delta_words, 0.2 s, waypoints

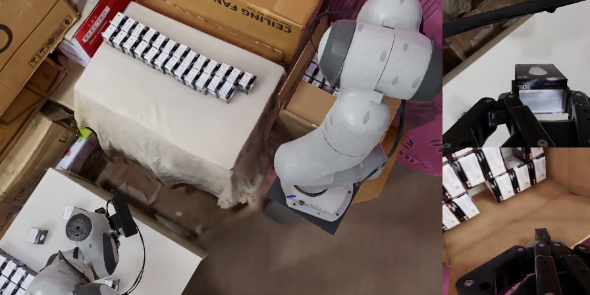R 436 1280 614, -2 84 54, -65 -42 63, 0. L -351 1448 35, 2 100 1, 39 0 -92, 44. Camera 1362, 0 98 21, 100 0 0

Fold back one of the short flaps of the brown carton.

R right 7 up 3 away 11 tipnear 1 cw 1 tipright 1 L right 0 tipaway 0 close 1
